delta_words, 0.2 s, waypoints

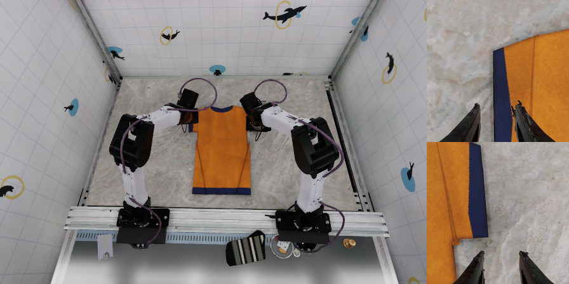R 174 883 578, 19 89 42, 98 -15 -13, 29. L -147 885 637, -3 83 56, 100 1 5, 28. Camera 949, -3 87 49, 100 3 0

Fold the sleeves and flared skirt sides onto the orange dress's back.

R left 7 up 1 away 58 tipaway 9 ccw 5 tipleft 8 close 1 L left 2 down 1 near 1 tipaway 0 open 1
